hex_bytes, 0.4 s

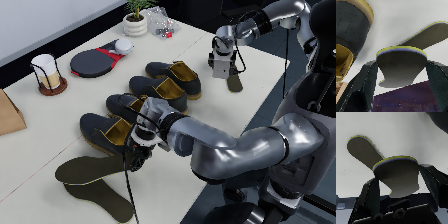R 187 555 753, 9 92 39, -99 3 17, 55. L -88 553 367, -37 93 -8, 18 -1 -98, 55. Camera 662, 0 72 69, 100 0 0

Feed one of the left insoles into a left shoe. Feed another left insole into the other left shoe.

807809806800800800D47800800800800800800D42
